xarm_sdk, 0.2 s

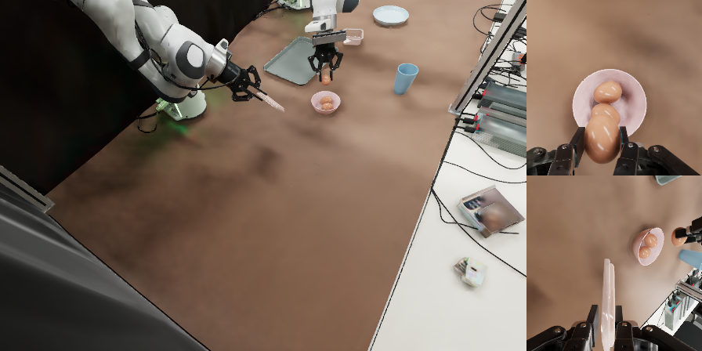R 367 -489 205, 57 42 -71, 25 74 63, 20. L 480 -190 116, 30 -36 -88, -80 -60 -3, 40. Camera 853 -1124 863, -36 44 -82, 83 55 -8
right.set_servo_cartesian([366.8, -489.0, 204.7, 138.3, 18.4, 145.6])
right.set_gripper_position(193)
left.set_servo_cartesian([480.3, -190.1, 115.6, -178.4, -28.0, -54.0])
left.set_gripper_position(387)

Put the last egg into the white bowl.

right.set_servo_cartesian([366.7, -488.9, 204.5, 138.2, 18.4, 145.6])
right.set_gripper_position(3)
left.set_servo_cartesian([480.3, -219.9, 95.4, -179.5, -29.0, -54.6])
left.set_gripper_position(0)
